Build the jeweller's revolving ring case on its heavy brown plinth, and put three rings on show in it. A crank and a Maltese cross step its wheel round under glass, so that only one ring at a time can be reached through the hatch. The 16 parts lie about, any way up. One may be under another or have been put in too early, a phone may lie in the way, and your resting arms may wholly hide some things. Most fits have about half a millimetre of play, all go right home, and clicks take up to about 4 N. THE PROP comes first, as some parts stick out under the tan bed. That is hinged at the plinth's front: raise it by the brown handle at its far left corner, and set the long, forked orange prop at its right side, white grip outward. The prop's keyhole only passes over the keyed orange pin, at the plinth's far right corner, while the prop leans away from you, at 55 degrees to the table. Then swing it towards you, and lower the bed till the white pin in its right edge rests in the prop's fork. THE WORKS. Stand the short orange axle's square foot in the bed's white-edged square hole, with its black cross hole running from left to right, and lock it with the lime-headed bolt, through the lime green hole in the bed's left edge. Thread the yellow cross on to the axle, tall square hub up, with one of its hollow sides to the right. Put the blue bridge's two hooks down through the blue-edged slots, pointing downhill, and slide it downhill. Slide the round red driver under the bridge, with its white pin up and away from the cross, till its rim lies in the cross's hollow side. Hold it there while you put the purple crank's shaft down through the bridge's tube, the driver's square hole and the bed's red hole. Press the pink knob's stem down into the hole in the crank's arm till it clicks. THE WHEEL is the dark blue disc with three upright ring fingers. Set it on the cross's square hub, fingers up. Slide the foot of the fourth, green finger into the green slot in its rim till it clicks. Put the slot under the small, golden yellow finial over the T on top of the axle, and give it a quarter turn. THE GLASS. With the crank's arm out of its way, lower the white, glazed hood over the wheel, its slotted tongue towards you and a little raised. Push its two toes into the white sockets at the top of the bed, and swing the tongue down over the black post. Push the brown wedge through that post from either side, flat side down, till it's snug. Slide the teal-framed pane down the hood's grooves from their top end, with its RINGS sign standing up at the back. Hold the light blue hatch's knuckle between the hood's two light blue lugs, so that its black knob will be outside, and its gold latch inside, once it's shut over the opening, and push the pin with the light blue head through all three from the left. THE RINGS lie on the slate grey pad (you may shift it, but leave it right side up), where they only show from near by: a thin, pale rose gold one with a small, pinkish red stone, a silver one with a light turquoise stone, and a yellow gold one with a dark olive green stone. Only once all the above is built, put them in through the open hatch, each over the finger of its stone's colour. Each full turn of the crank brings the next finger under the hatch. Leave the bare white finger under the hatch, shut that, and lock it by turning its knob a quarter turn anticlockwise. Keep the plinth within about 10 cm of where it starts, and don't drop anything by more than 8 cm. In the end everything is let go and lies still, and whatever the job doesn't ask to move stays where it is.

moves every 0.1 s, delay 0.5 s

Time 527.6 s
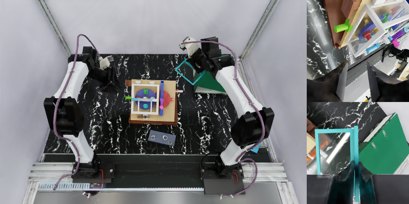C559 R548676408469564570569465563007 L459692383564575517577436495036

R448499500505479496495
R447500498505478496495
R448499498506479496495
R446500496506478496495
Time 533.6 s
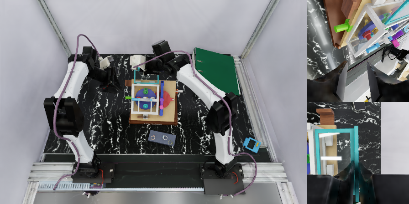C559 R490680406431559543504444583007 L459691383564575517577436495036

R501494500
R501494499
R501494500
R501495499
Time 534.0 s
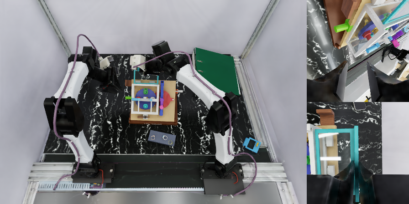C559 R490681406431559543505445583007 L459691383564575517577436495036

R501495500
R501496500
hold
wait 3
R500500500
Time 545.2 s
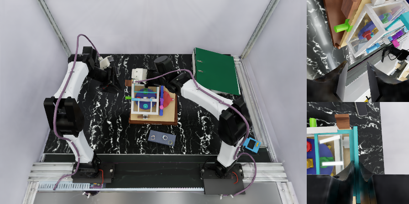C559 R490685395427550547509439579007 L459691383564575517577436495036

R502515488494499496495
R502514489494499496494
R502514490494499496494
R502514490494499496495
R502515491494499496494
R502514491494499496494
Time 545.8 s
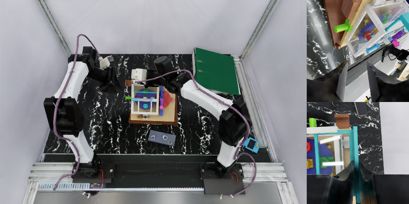C559 R490685395428550548509438578007 L459691383564575517577436495036

R502514491494499496494
R502514491494499496494
R502514491494499496494
R502514491494499496494
R502514491494499496494
R502509498494499498494
R503503505494498500494
R502503503494498500494
R502504503495498500494
R500505500496498501495
R500505500496498501495
R500506500496498500495
R501506500495498500495
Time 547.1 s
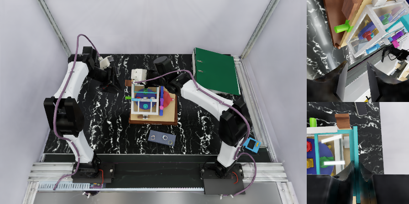C559 R490685394428551547509439579007 L459691383564575517577436495036

R500507499495498500495
R500507498495498500495
R500508497495498500495
R500509496495498500495
R500510495495498500495
R500511494495498500495
R499511493495497500495
R499512492495497500495
R499512491495497500495
R499512491494497500495
R499512492494497500495
R499512492494497499495
R499513492494497499495
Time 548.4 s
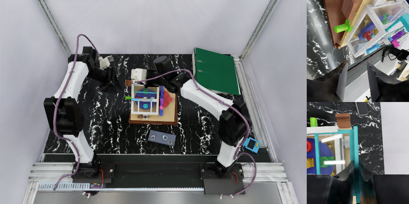C559 R490685394428551547509439579007 L459691383564575517577436495036

R499512492494497499495
R499512492494497499495
R499512492494497499495
R499512492494497499495
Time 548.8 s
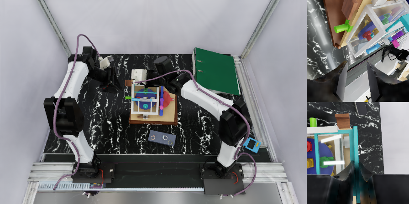C559 R490685394428550548509439578007 L459691383564575517577436495036

R499512492494497499495
R499512492494497499495
R499512492494497499495
R499512492494497499495
R500506498494499497514
R501499504494500494507
R501499504494500494505
R498489511
R498483515505501503500
R497481517507501505500
R496481516507501506500
R496482515507501506500
R496483513507501506500
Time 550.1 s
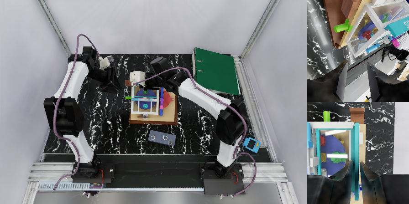C559 R490690390432562540502447585013 L459691383564575517577436495036

R496484512507501506500
R496485510507501506500
R496486509507501506500
R497488508507501506500
R497489507506501505500
R498490506506501505500
R498492504505501504500
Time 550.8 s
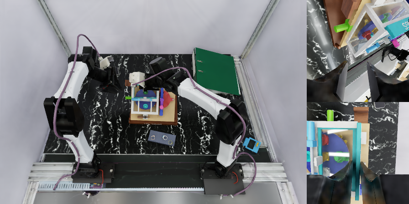C559 R490690389433563539501448585013 L459691383564575517577436495036

R498493503505501504500
R498494501504501504500
R498495500503501503500
R498496499502500503500
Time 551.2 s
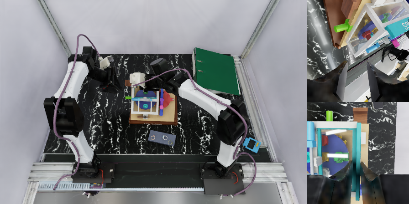C559 R490690389432561541502446584013 L459691383564575517577436495036

R498497498501500503500
R498497497501500503500
R497498496
R497500495
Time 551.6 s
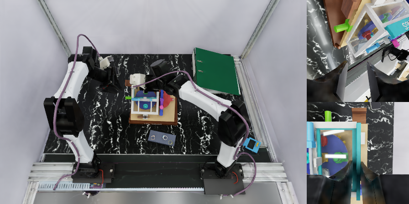C559 R490690389432559543503444583013 L459691383564575517577436495036

R498502494498499502500
R498503493497498501500
R497503493497498501500
R497503493497498501500
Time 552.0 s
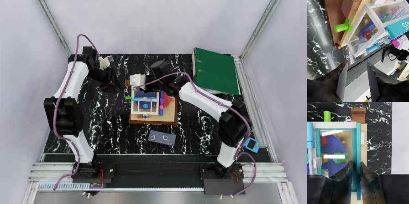C559 R490690389432558544504443582013 L459691383564575517577436495036

R498503493497498501500
R498503493497498501500
R497503493497498501500
R498503493497498501500
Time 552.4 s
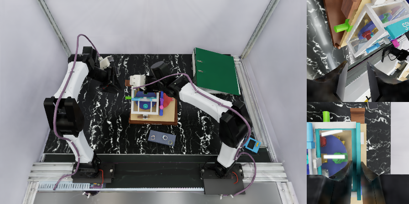C559 R490690389432557545505442581013 L459691383564575517577436495036

R498503493497498501500
R498503493497498501500
R498503494497498501500
R498503495497498501500
R497502495498498501500
R497502495498498501500
R497502496
R498502496
R498502496
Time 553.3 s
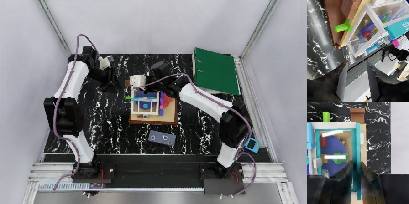C559 R490690389431557545506442581013 L459691383564575517577436495036

R498502496
R498502496
R498502496
R498502496
R498502496
R497499499498499501527 L502494499497494497508
R497495502499499501527 L504488498494487495508
R497494504500500501520 L504487496491481492506
R498489510504501501500 L504486495490477490500
R498483507504502501500 L503489496490476488500
R498478503504502501500 L501491499490475487500
R498469498504502501500 L501496500489475487500
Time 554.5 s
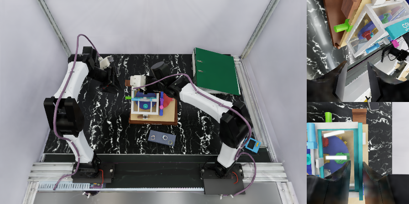C559 R490691387431558543504444583029 L459691383564575517577436498040

R498462494505502502500 L501498500489476486500
R498456491506502502500 L502500500489476486500
R498453489507502502500 L502501500490476485500
R503455496506505503500 L503502501490477485500
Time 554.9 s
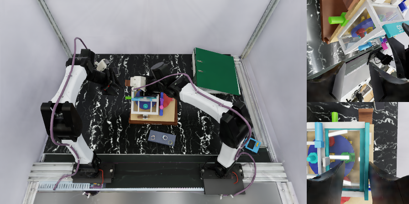C559 R490692386431560541503447584040 L460689380565573521571432519043

R509459504506508504500 L504503501490477485500
R521467515503515504500 L506504502490477484500
R532473522500521504500 L507506501490477484500
R542479526497526504500 L509507501490478484500
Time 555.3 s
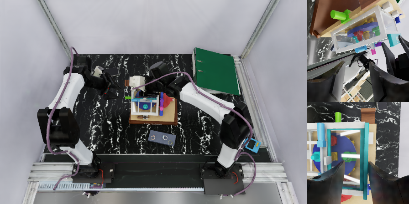C559 R490689383432562539502449586041 L460691378567570526557430543043

R549483528495530503500 L512507502491479484500
R556488529494533502540 L515505503493482485500
R554483537499534503540 L517503504494485486500
R553480540503534503535 L513497507498490490500
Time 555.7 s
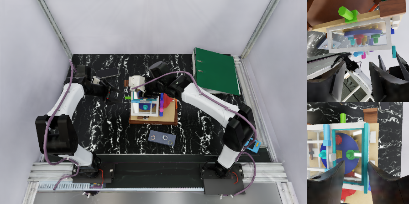C559 R491686379432563538505452588041 L461695375568566531537431563043

R552478542505534504507 L507494509500493493500
R552478541506535504500 L502493509502496496500
R552479540507535503500 L501496505502498497500
R552479539508535503500 L501497503502499498500
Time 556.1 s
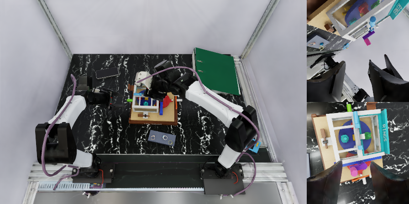C559 R503690377442573537524472593078 L464701372570561537513438577043

R552480539508534502500 L501498502
R552481538509535502500
R552481538509535501500
R552483536509535501500
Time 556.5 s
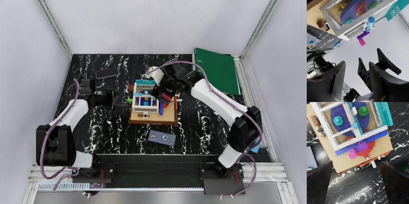C559 R514693378452578540545483588085 L465700374570559540506439579043

R553482535509534501500
R554483534510534500500
R554483532510534499500
R553484531511534498500
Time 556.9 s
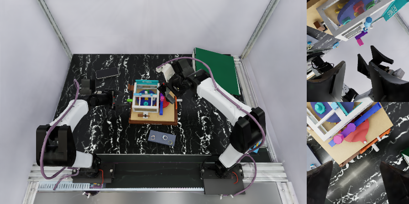C559 R525696379462582542566492574085 L466700374571557541505438578043

R553485530511534498500
R554486529511535497500
R555486528511535497500
R555486528511535496500
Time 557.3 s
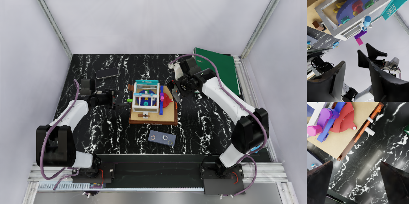C559 R536700378473586543584499554085 L466699374571557542505437578043

R556487526512534496500
R556488525512534495500
R557489523512534494500
R556488523512534493500
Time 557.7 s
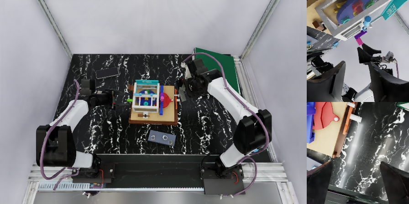C559 R546703377484590541595504530085 L466699374571557542505437578043

R556489522512533492500
R557490520511533492500
R558491518511533491500
R558491517511533490500
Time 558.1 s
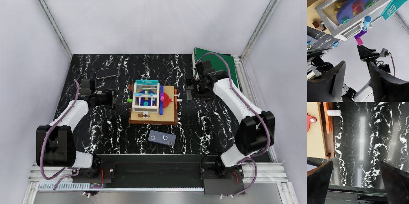C559 R556706374494592538600506502085 L466699374571557542505437578043

R558491515511533489500
R558492514511533489500
R559492513511533488500
R560493511511533487500
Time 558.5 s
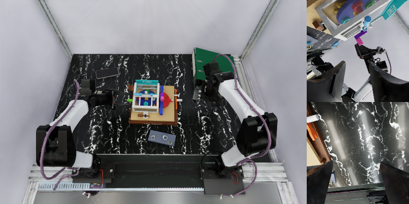C559 R565708372503594533596506474085 L466699374571557542505437578043

R560494510511532486500
R560494508511532486500
R560494506510532485500
R560494505510532484500
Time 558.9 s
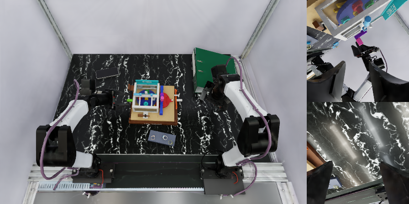C559 R574711368511596526585504448085 L466699374571557542505437578043

R560495503509531483500
R560496501509531483500
R561496499508531482500
R561496497508531482500
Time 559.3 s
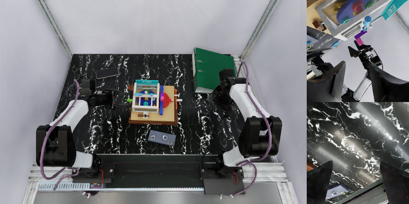C559 R582715363518597518567501426085 L466699374571557542505437578043

R561497496507531481500
R560497493507530480500
R560498492506530480500
R560498489506530479500
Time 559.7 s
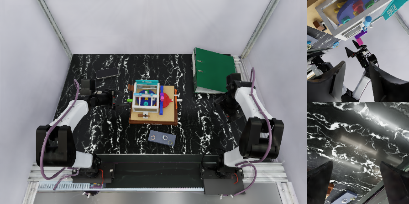C559 R590718358524597509544497410085 L466700374571557541505437578043

R560498488505530479500
R559499486504529478500
R559499484504528477500
R558501481503528477500
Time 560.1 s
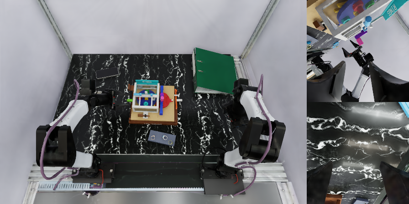C559 R597722352528596499516494402085 L466700374571557541505437578043

R558500481503527476500
R554496491503520477500
R551495494503516477500
R549494496503513477500
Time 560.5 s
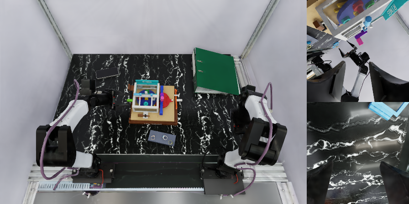C559 R604726344529595488488491401085 L466700374571557541505437578043

R549495494503513478500
R548494495502511478500
R547492499502508479500
R545491501502506479500
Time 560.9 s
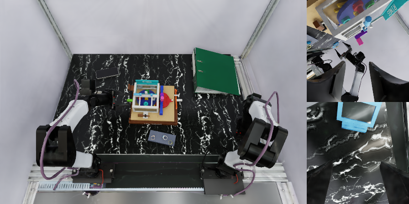C559 R608729336529593477463489408085 L466700374571557541505437578043

R544491500502506480500
R544491499501506480500
R544491499501506480500
R544491500501505480500
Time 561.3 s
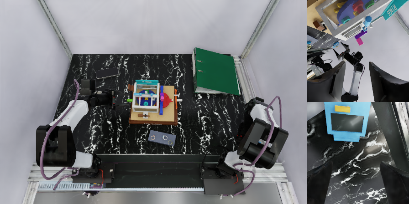C559 R611732332529592473452489413085 L466700374571557541505437578043

R543490501501503480500
R542489503501501480500
R541488505501500481500
R541487506501500481500
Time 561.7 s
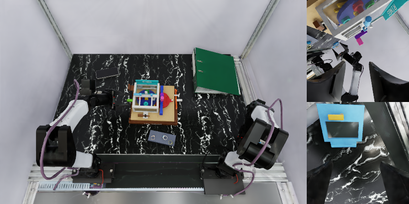C559 R612733330528591471446490416085 L466700374571557541505437578043

R541488505500500481500
R541488505500500481500
R538488505500499482500
R532488505500499484500
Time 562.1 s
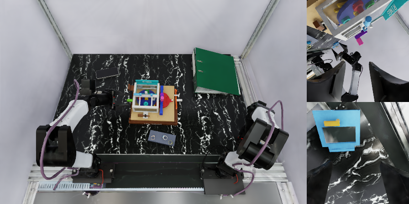C559 R612734329528591470443491418085 L466700374571557541505437578043

R526489505499498487500
R519491502498498490500
R512494498497499493500
R506498496497500496500
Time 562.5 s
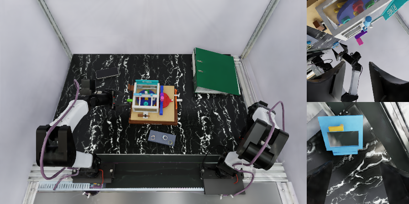C559 R615734329532590470442494419085 L466700374571557541505437578043

R502499496
R500500497
R498501498
R498501499
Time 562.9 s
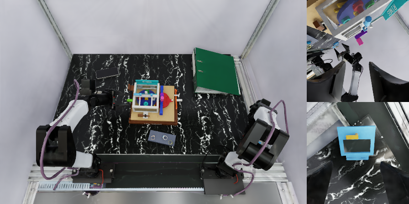C559 R621731331541587472442500418085 L466700374571557541505437578043

R498501499
R498501500
R498501500
hold
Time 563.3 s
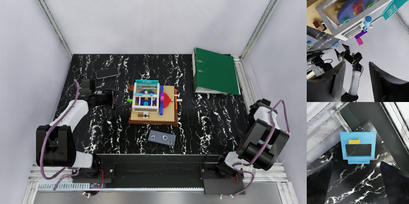C559 R623731330544585470443501418085 L466700374571557541505437578043

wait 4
R495499515505497501461 L504487499501505503486
R493497530510494501461 L509474499502511506486
R491496539513492500470 L511465500503513507489
R486496548517490501500 L508463504506514510500
R483497552519490502500 L503474502505513512500
R483498548519491503500 L500485501502510513500
R480498549520490503500 L497489504504509515500
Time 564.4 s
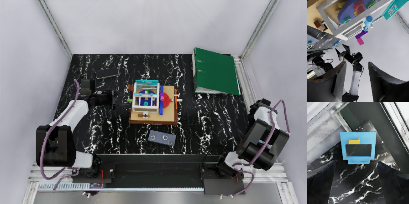C559 R623731330544585471443501418062 L466699374571558540507438578035

R477499550521490504500 L494491506505509516500
R476499546519490504500 L493493508506508516500
R472502545519489505500 L491495511507507517500
R469504543519489506500 L490498512507507518500
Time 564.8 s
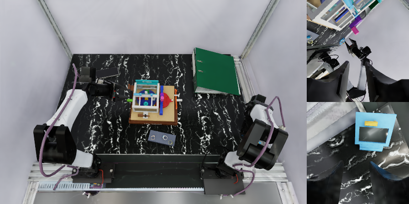C559 R619730340544588484450509414046 L469686376572559536521432570030

R470504539517489506500 L490499513507506517500
R467502540518488507500 L488500516508506517500
R465501541519488507500 L487502517508507518500
R465501537517488507500 L487503516507506517500
